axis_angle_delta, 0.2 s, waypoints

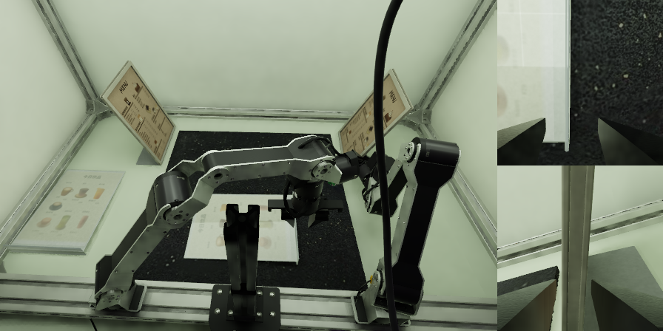R 477 -349 57, 98 7 -16, 1 -95 -31, 23. L 170 -128 107, 0 -6 -100, 0 -100 6, 36. Camera -158 -11 684, 67 3 -74, 5 -100 0

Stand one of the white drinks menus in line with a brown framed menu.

right position: -2.1 0.0 0.1; rotation: 0.33 0.90 0.29 1.8; gripper: 3.6
left gripper: 3.5
